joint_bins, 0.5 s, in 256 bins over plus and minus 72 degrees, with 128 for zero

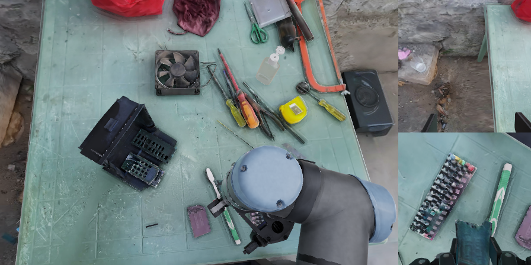R joints -22 -90 -132 -49 85 218, 286 -129 66, 6 -5 -100, -50 86 -7, 39. L joints -45 -52 -111 -86 70 41, 371 476 421, 48 -2 -88, -1 -100 2, 87. Camera 218 -12 692, 33 -9 -94, -11 -99 5

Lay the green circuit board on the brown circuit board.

138 116 126 146 127 159 80 128 128 128 128 128 128 253
